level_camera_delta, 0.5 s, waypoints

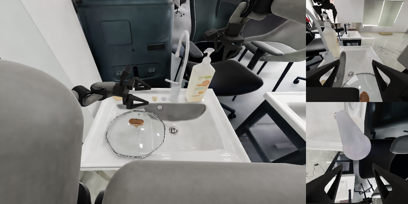R 320 241 543, 0 99 11, -11 -11 99, 78. L -24 332 362, 98 15 -9, -9 0 -100, 89. Base. Camera 500, 0 72 69, 100 0 0

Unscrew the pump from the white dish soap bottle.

R471498496495479499499 L501499500500500500501
